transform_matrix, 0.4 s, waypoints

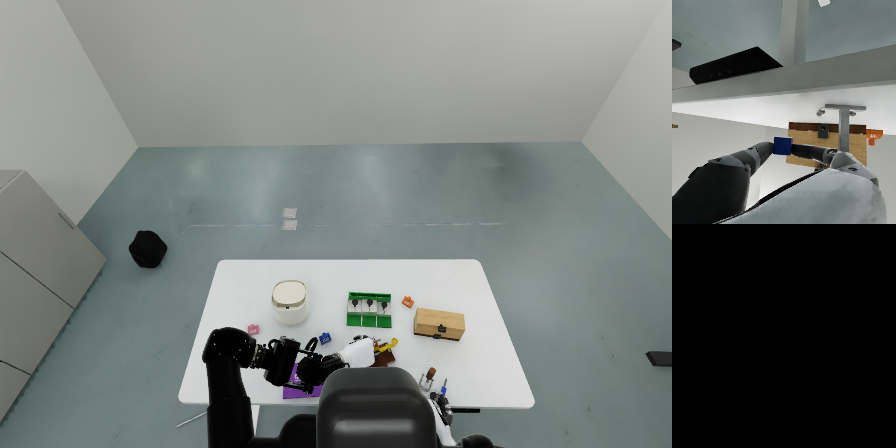R 215 -285 5, 70 -52 -50, 56 83 -7, 13, tips -25 138 199, -32 170 213, -39 127 163, -60 130 156, -81 134 150. L 328 -23 71, 31 9 -95, 13 -99 -6, 32, tips 28 113 189, 30 180 200, 37 127 148, 58 132 141, 79 136 135. Camera -72 22 1126, 69 1 -73, -2 -100 -3
right matrix: -0.449 0.558 0.698 0.215 0.225 0.826 -0.516 -0.285 -0.865 -0.075 -0.497 0.005; gripper: 0.013; thumb: -0.025 0.138 0.199; index: -0.032 0.170 0.213; middle: -0.039 0.127 0.163; ring: -0.060 0.130 0.156; little: -0.081 0.134 0.150
left matrix: 0.941 0.129 0.312 0.328 0.105 -0.990 0.093 -0.023 0.321 -0.055 -0.946 0.071; gripper: 0.032; thumb: 0.028 0.113 0.189; index: 0.030 0.180 0.200; middle: 0.037 0.127 0.148; ring: 0.058 0.132 0.141; little: 0.079 0.136 0.135

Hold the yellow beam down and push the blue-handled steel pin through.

right matrix: -0.448 0.557 0.700 0.215 0.225 0.827 -0.515 -0.285 -0.866 -0.073 -0.495 0.006; gripper: 0.000
left matrix: 0.939 0.147 0.311 0.322 0.122 -0.988 0.099 -0.037 0.322 -0.055 -0.945 0.075; gripper: 0.035
